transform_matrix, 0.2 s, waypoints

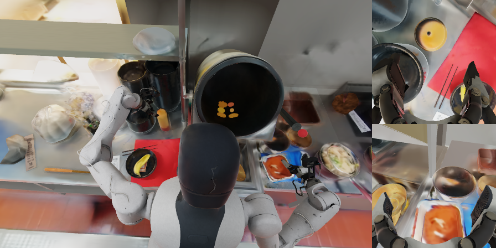R 323 -515 395, 94 30 -14, 31 -95 1, 121. L 569 275 410, 33 -42 -84, -79 -61 -1, 88. Camera -116 37 1331, 54 3 -84, 7 -100 1
right matrix: 0.135 0.307 0.942 0.323 0.053 -0.952 0.302 -0.515 0.989 0.009 -0.145 0.395; gripper: 0.121
left matrix: 0.514 -0.790 0.334 0.569 -0.668 -0.613 -0.422 0.275 0.538 -0.006 -0.843 0.410; gripper: 0.088

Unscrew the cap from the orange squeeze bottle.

right matrix: 0.123 0.331 0.935 0.312 0.049 -0.943 0.328 -0.464 0.991 0.005 -0.132 0.343
left matrix: 0.515 -0.789 0.335 0.569 -0.665 -0.614 -0.426 0.274 0.542 -0.003 -0.841 0.410
